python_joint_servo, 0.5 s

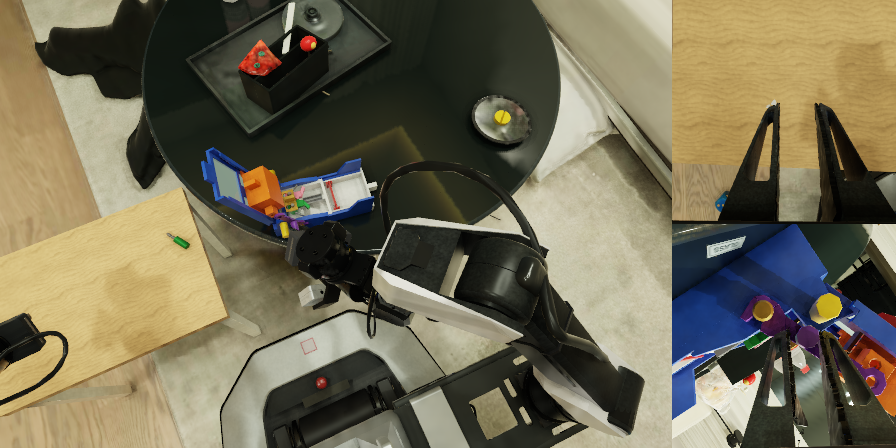R joints 41 136 -42 -59 -19 -128, 396 -65 74, 79 26 -55, 10 84 53, 15. L joints 3 109 -46 -10 -1 0, 389 357 153, 58 4 -81, 6 -100 0, 21. Camera 157 -33 742, 31 -13 -94, -39 -92 0
right.servo_j([0.710, 2.370, -0.741, -1.026, -0.338, -2.238])
right.gripper.move(0.015)
left.servo_j([0.059, 1.896, -0.801, -0.167, -0.012, 0.002])
left.gripper.move(0.021)

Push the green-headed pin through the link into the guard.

right.servo_j([0.736, 2.283, -0.640, -1.025, -0.362, -2.221])
right.gripper.move(0.014)
left.gripper.move(0.022)
